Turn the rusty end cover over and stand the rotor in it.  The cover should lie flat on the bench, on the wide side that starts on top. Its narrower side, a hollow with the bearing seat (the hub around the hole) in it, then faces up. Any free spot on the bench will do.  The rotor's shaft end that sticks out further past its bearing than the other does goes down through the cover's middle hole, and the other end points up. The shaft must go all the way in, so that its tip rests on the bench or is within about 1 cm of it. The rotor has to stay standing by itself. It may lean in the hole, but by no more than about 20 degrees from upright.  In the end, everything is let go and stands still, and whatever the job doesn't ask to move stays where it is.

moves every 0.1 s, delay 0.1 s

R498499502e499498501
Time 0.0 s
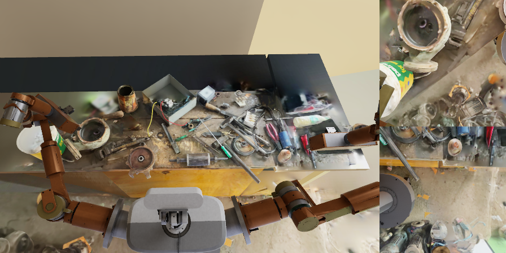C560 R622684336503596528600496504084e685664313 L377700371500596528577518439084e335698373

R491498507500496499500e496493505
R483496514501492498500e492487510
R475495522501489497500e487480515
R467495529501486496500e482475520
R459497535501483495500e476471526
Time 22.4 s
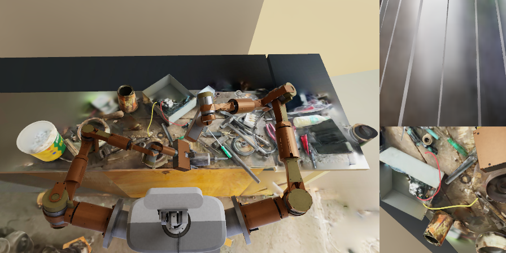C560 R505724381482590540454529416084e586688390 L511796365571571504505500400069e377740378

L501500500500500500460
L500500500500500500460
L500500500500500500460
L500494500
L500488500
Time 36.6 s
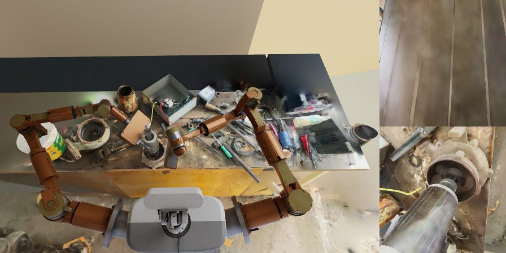C560 R476747360476589539484536408084e559693384 L453754373564570470541501591068e328698367

L503496500
L502496501
L502496501
L502496501
L502496501
L502496500
L503496500
L503496501
L502496501
L502496500
L502496500
L502496501
L503496501
L503496501
L502496500
L502496500
L502496501
L502496501
L502496500
L503496500
L503496501
L502496501
L502496501
L502496500
L502496500
L502502501
L503508501
L502510501
L502510500
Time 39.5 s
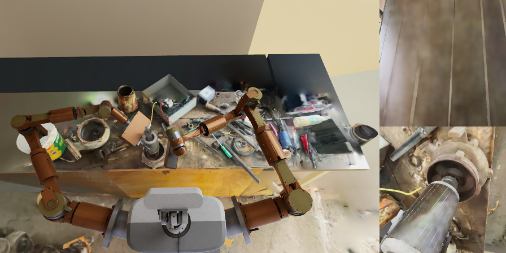C560 R476747360476589539484536408084e559693384 L453758373565570470541501591068e328699367

L502505500500499499517
L502499501500500499517
L502498501500500499511
hold
hold
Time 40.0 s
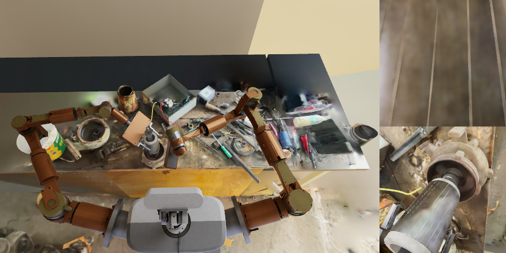C560 R476747360476589539484536408084e559693384 L455757374567569471540500592085e327700367

hold
L496496502
L492492504
L491490505
L491490505
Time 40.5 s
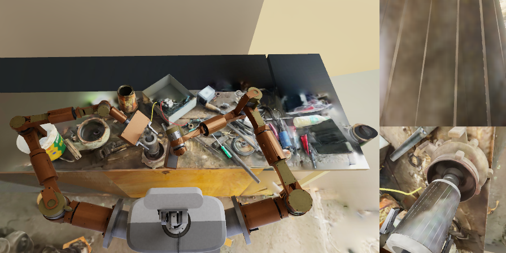C560 R476747360476589539484536408084e559693384 L453755375567568471540500592085e326699366

L490490504
L490490504
L491490505
L494494503
L494494503
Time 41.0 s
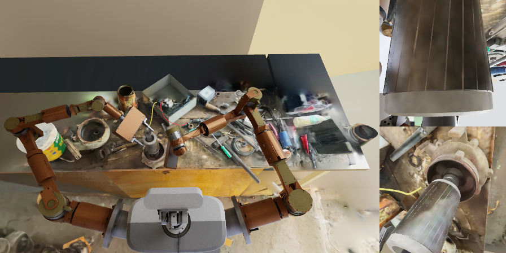C560 R476747360476589539484536408084e559693384 L448750377567568471540500592085e323698364

L492492504
L491490505
L491490504
L491490504
L490490505e495502496
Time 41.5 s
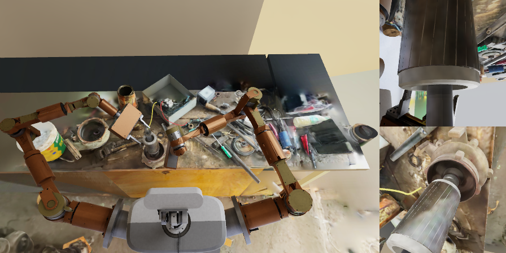C560 R476747360476589539484536408084e559693384 L443746379567568471540500592085e321696362

L490490505e495502496
L494494503
L498499501
hold
hold
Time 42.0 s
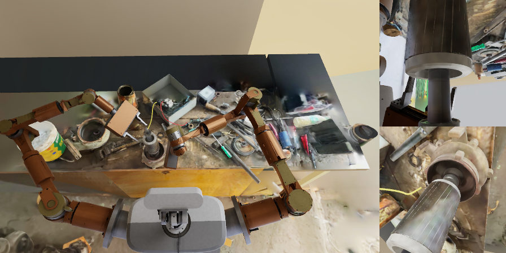C560 R476747360476589539484536408084e559693384 L441743380567568471540500592085e319696361

hold
hold
hold
hold
hold
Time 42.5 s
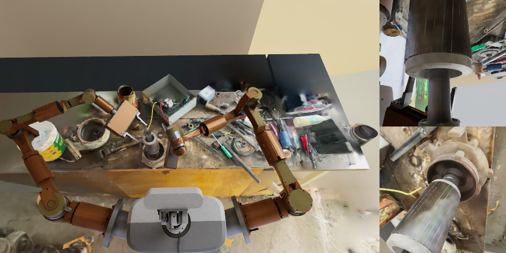C560 R476747360476589539484536408084e559693384 L441743380567568471540500592085e319696361

hold
hold
hold
hold
hold
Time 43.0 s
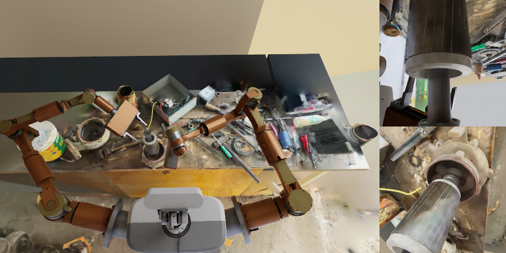C560 R476747360476589539484536408084e559693384 L441743380567568471540500592085e319696361

done
